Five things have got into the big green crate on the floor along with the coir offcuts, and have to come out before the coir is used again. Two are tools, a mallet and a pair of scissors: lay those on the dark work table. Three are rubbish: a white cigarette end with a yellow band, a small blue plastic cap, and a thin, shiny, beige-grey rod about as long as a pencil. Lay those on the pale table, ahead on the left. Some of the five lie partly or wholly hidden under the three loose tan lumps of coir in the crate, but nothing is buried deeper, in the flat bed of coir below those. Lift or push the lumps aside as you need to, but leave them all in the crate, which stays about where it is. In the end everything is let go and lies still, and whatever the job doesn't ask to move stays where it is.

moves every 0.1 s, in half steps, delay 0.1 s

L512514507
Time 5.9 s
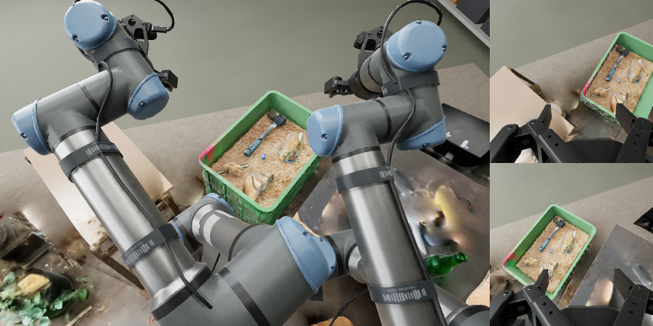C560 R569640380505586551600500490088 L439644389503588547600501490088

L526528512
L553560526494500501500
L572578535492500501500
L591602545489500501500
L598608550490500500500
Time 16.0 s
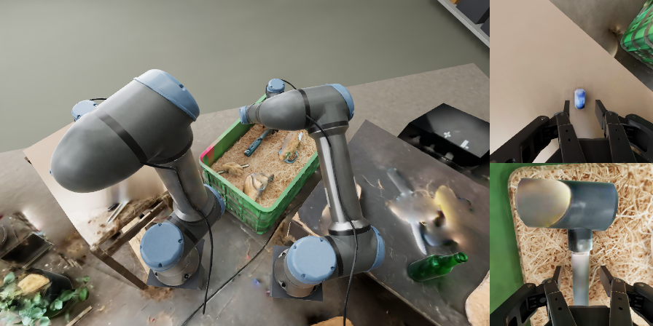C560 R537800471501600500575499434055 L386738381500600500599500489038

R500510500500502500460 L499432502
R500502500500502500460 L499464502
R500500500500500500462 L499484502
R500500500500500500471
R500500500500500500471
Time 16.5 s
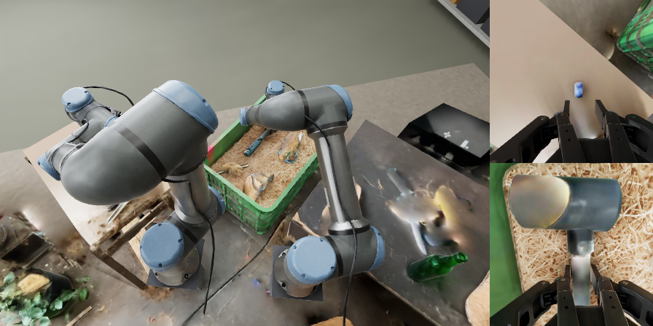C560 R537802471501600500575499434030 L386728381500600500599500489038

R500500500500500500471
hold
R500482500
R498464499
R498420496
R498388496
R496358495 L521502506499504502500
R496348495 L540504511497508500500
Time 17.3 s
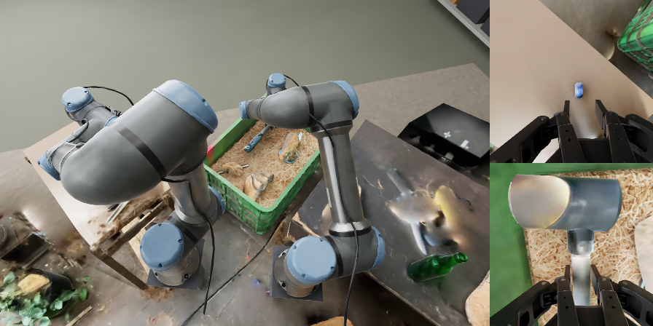C560 R537788470501600499575499434030 L386728382500600500599500489038

R498340493 L584510522494518501500
R502338491 L611514530492526501500
R513342480 L643518537488538503500
R524346468 L649520539486546505500
R550366448 L656522540482552507500
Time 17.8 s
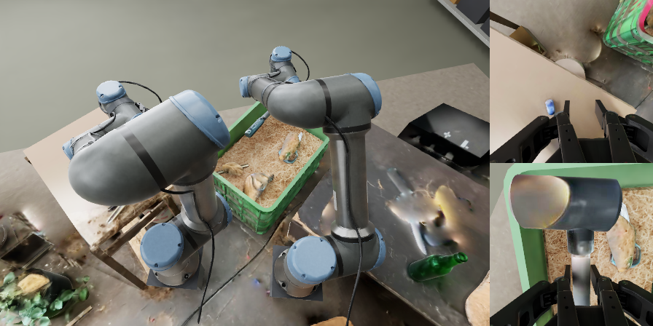C560 R538754468501600499575499434030 L407730388498600495596501470038

R566382435 L655522541483556509500
R590416416 L655522541481558511500
R601436406 L655524541484560511500
R612466397 L651536543486560512505
R615480397 L647548542487558513505
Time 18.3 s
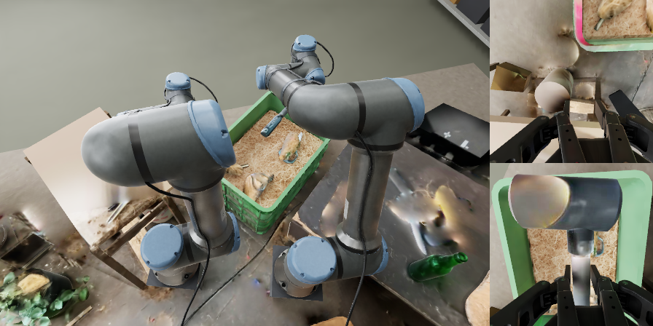C560 R555733450501600499575499434030 L442736398486598485573500432038

R618492396 L632578536489552514505
R618496396 L620596532490548513500
R615496397 L590626524494538511500
R616496395 L573640521495530509500
R616496395 L540646511496516505500
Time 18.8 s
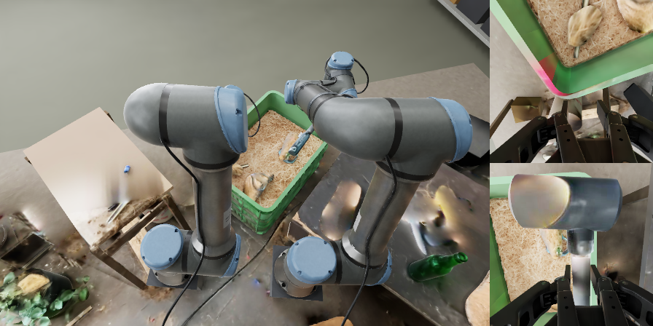C560 R581732427501600499575499434030 L469756406471595486543501410043

R616496395 L525640507498508503500
R615498397 L506618502
R615496397 L506602499
R609500405 L500572497
R600504410 L501556498
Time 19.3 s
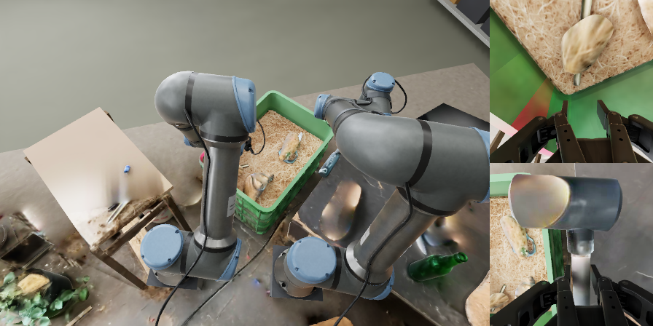C560 R607732403501600499575499434030 L473783407468594487538500408043

R579528430 L498528499
R561548444 L500512500
R534564468
R520566480
R506552495
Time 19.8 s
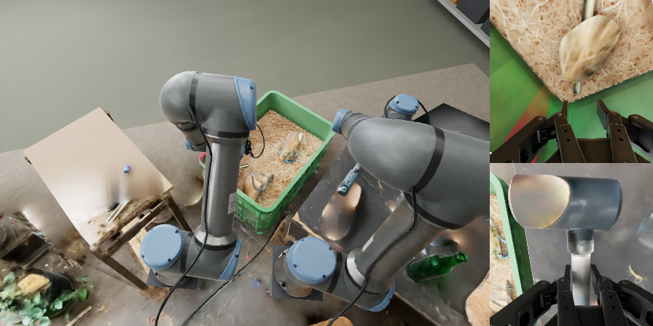C560 R622740390501600500575499434030 L473788407468594487538500408043

R504536495
R500516500
R498506499
hold
hold
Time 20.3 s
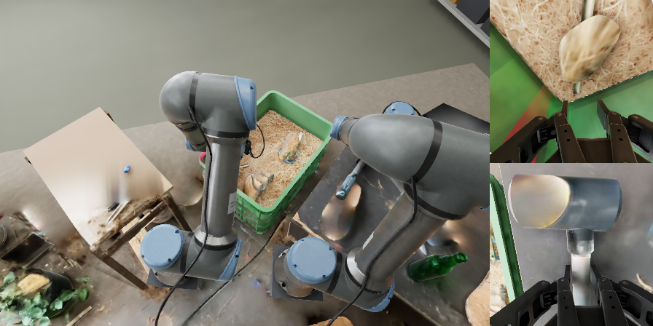C560 R623746389501600500575499434030 L473789407468594487538500408043

hold
R500498500500500500526 L499520504
R500498500500500500526 L500540510501502498500
R500476500500500500526 L503558510500504500500
R500456500500500500517 L504560505498506499500
R502426501500500500506 L523542510
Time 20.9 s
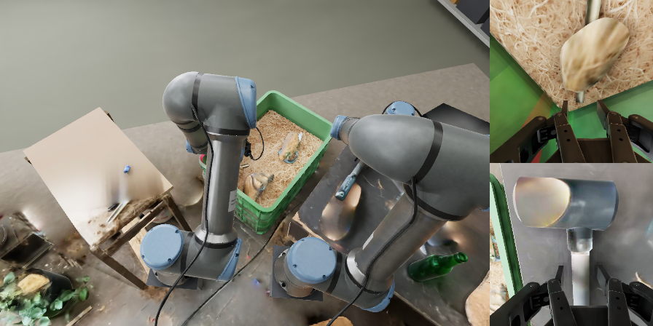C560 R623744389501600499575499434052 L474795408468594488537500407043

R502414501 L541524516
R502418501 L563506523
R500432500 L569504525
R500464500 L574502529
R502482501 L572502528
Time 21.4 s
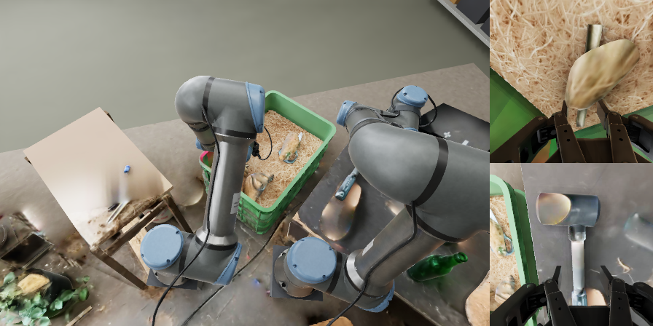C560 R623728389501600499575499434055 L484799412468594488536500407043

L573504526
L573504526
L573504526
L573502526
L573502526
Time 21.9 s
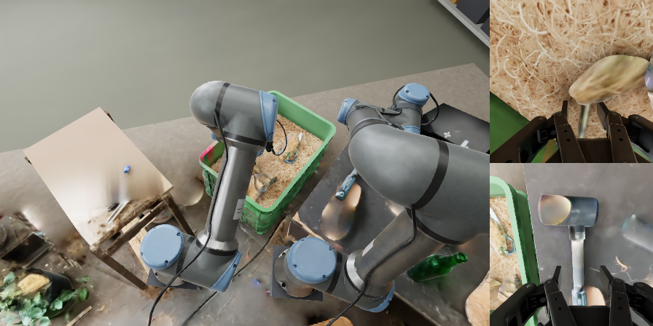C560 R623727389501600500575499434055 L501799418468594488536500407043

L573502526
L567504524
L563504523
L533496513
L509486502
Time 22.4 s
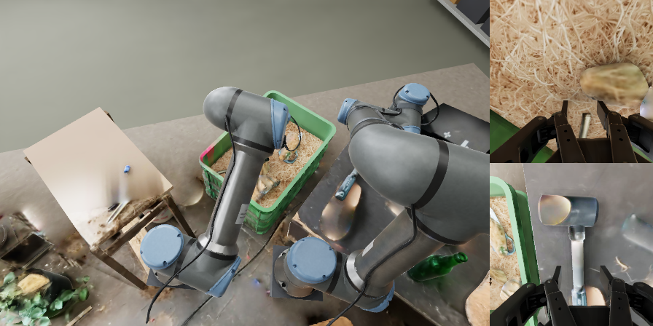C560 R623727389501600499575499434055 L516799424468594488536500407043

L491468495
L494450501
L487440497504502495500
L478438493506502489500
L448454482510504477495
